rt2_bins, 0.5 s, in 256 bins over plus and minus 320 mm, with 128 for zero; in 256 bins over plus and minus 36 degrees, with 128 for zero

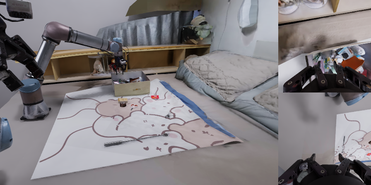R 379 -371 421, 48 0 -88, 1 100 0, 88. L 582 733 157, 2 10 -100, 100 -8 2, 52. Camera 570 -731 522, 12 93 -36, 99 -13 0

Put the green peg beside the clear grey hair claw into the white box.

0 128 128 128 128 128 128 0 128 128 138 129 128 128 80
